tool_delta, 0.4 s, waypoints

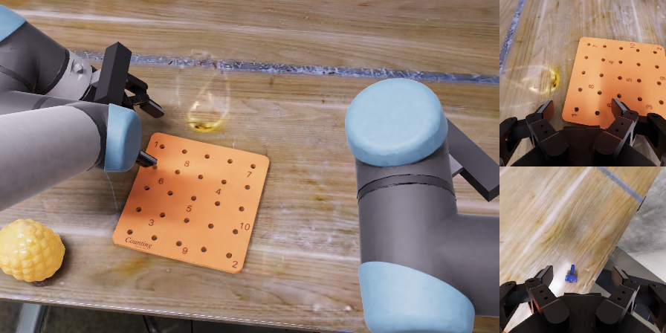R 220 596 212, 37 93 -2, 45 -20 -87, 85. L -154 690 424, 57 82 -2, -4 0 -100, 85. Camera 752, 0 88 47, 100 0 0

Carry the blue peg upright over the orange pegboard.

R408473561510540529500 L500500500500500500500
